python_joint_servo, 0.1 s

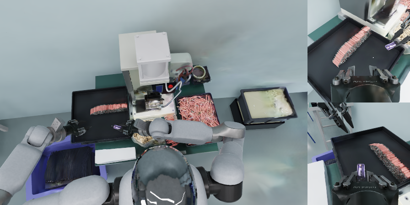R joints -28 64 -49 112 51 -41 14, 347 188 120, 30 73 -62, 92 -39 -1, 25. L joints 9 14 56 -113 -56 18 35, 371 353 167, 39 -47 -79, -76 -65 0, 39. Camera -6 12 1288, 38 -3 -92, -11 -99 -2
right.servo_j([-0.497, 1.111, -0.857, 1.955, 0.888, -0.721, 0.247])
right.gripper.move(0.025)
left.servo_j([0.154, 0.239, 0.972, -1.965, -0.975, 0.311, 0.608])
left.gripper.move(0.039)

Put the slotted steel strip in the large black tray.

right.servo_j([-0.498, 1.222, -0.883, 1.840, 0.875, -0.698, 0.276])
right.gripper.move(0.000)
left.gripper.move(0.040)
